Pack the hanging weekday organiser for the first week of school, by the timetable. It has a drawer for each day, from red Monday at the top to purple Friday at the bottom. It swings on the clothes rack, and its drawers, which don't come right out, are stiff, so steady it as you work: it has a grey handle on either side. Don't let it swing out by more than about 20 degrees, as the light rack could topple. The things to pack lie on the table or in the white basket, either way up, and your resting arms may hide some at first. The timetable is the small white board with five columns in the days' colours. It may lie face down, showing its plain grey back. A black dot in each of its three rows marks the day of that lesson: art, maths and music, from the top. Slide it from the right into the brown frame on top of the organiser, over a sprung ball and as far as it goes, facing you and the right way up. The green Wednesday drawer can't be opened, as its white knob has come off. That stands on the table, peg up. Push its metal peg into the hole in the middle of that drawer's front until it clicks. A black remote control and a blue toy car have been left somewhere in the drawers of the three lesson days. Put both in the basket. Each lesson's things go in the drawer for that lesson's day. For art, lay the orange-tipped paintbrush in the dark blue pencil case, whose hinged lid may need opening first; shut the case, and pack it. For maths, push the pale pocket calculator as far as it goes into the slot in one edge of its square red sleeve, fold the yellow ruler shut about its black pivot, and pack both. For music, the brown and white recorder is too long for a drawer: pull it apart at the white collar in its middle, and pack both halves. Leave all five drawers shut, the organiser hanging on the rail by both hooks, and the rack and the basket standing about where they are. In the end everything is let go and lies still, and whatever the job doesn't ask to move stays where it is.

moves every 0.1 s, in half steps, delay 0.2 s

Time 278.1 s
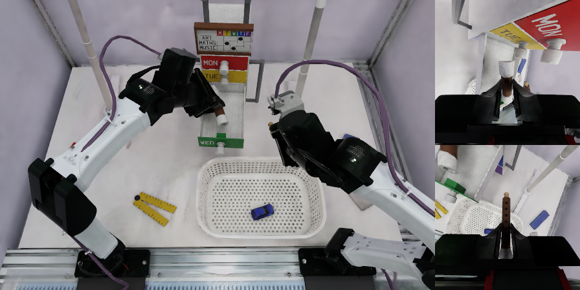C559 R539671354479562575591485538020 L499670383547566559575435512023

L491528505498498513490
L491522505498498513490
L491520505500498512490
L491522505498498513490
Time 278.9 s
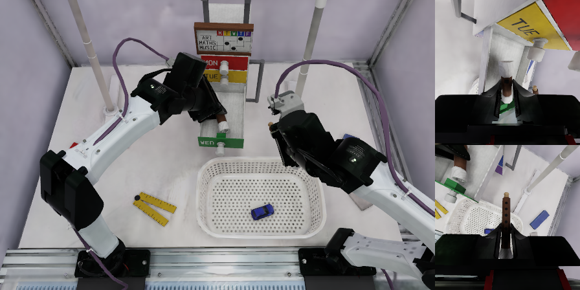C559 R539671354479562575591485538020 L499677383541573555581443515023

L492506502
L492504502
L492504502
L493504504
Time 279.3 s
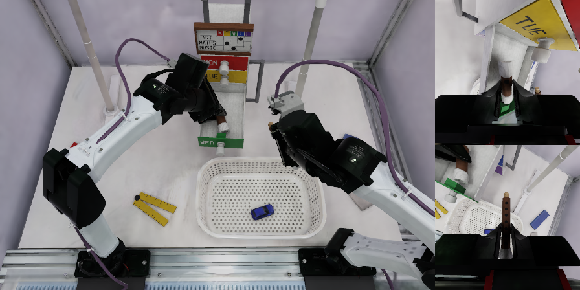C559 R539671354479562575591485538020 L499678383540574555582444516023

L495504503
L495502503
L497502502
hold
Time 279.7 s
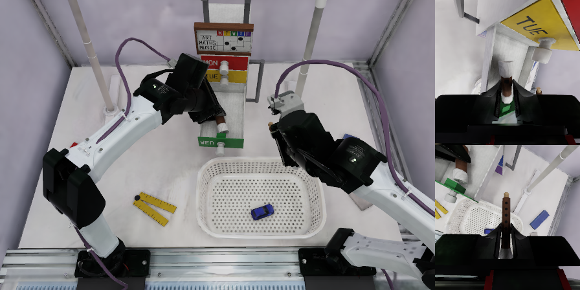C559 R539671354479562575591485538020 L499679383539574555582446515023

hold
L500502500500498500514
L500502500500498500508
L500502500500498500507
hold
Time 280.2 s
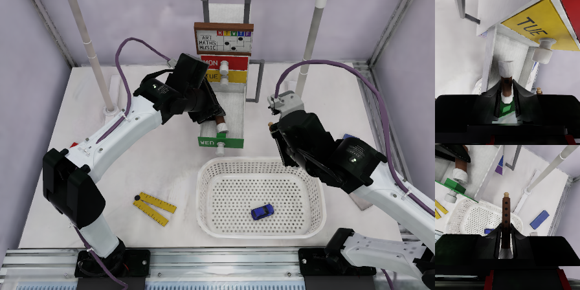C559 R539671354479562575591485538020 L498679383538574555583446515028

hold
hold
hold
R485486514501504497490 L499482498502500492500
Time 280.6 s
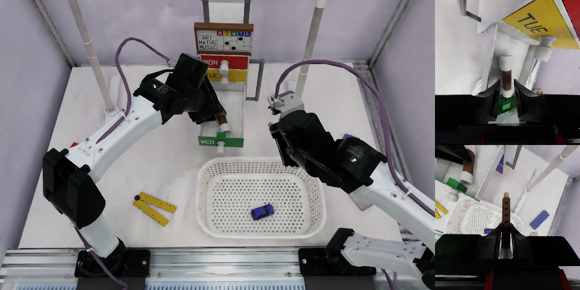C559 R539671354479562575591485538020 L498679383538574555583446516031

R470470524500508496490 L498464497505500485500
R463460531499512494490 L499446494508500482500
R460450531498512497490 L501432490510502478500
R470456520498512497490 L498420480512502477500
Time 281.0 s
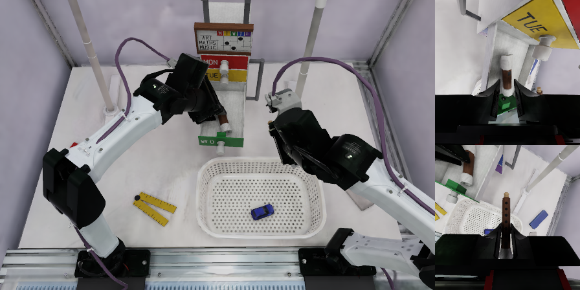C559 R537670356482563575591483536020 L499678383538574555582445516031

R480460514498512497490 L499414475512502477500
R482466513500510496490 L489420474509502481500
R482470513499510494490 L479428475509502483500
R478470513497510495490 L466438478506504487500
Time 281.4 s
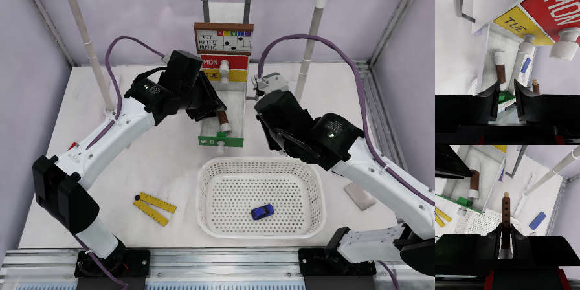C559 R532664360486564576593482532020 L498671381544569558578439513031

R476470514497510495490 L454446481504502491500
R476472514497510495490 L448462482500504493500
R479474512499510494490 L448476482500506496500
R479476512499510494490 L449488481501508497500
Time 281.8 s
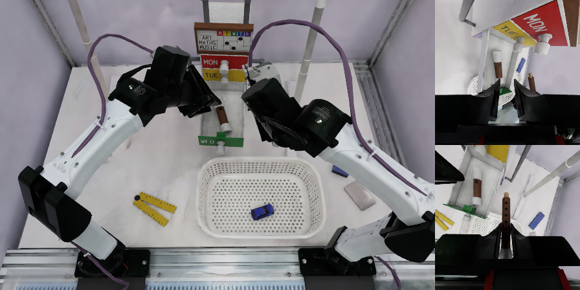C559 R528661363490565576594480529020 L494664380546565561575435513031

R479480512499510494490 L449500481501508497500
R481484511499510494490 L451514480500508500500
R480488509496510493490 L453520484500508500500
R480490509496508493490 L456520489502510499500
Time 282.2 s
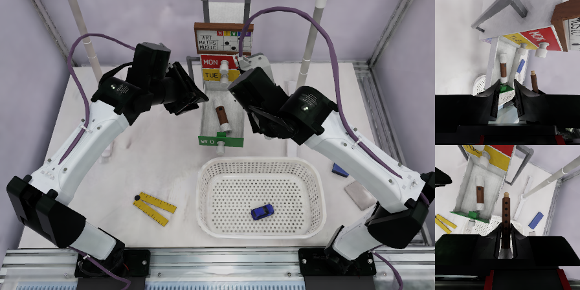C559 R524658366494565575594479525020 L486662380546564562574434514031

R478490510496508493490 L458518492502510496500
R482496508498508492490 L460512496506510494500
R481498507498508492490 L462508495507510496500
R482500506498508492490 L466506494509510495500
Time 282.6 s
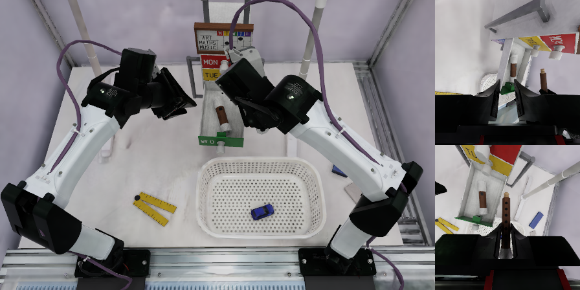C559 R520656369498567574595477523020 L478667380545566560574435516031

R481500507499508494490 L471506494509510495500
R482502508499508494490 L473508493509510495500
R483504507499506494490 L475508494507510496500
R482504506499506494490 L480506493507510496500
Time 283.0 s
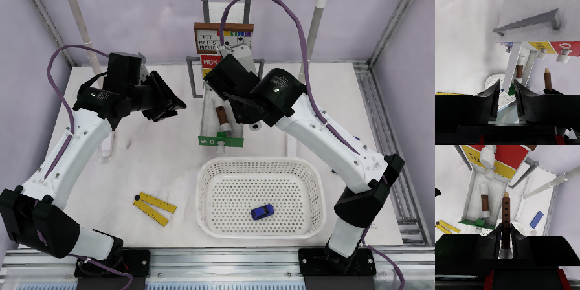C559 R517657371501568574595476520020 L472670381545566560574434516031

R482506506499506494490 L483502491507510496500
R482506506499506494490 L489500490507510496500
R482508506499506494490 L491498489507508496500
R489506502499506494490 L497494490507508496500
